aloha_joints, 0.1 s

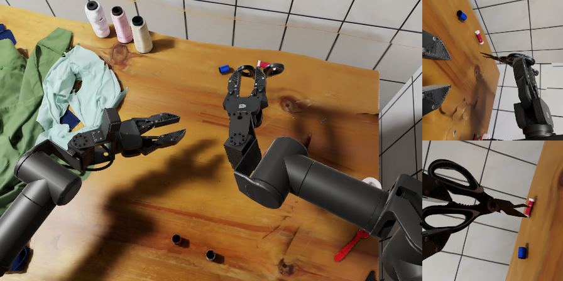R joints -80 -35 93 -98 97 -9 64, 674 -70 214, 97 -1 -24, -5 97 -26, 40. L joints -24 41 -28 -98 35 18 -35, 553 86 129, 50 -83 -26, -86 -51 -1, 38. Camera 150 -49 949, 41 5 -91, 12 -99 0
[-0.416, 0.721, -0.496, -1.711, 0.611, 0.317, -0.614, 0.35, -1.403, -0.611, 1.632, -1.706, 1.689, -0.164, 1.122, 0.37]

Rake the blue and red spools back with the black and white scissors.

[-0.198, 0.828, -0.340, -1.874, 0.672, 0.322, -0.464, 0.50, -1.396, -0.500, 1.602, -1.449, 1.699, -0.175, 0.998, 0.24]
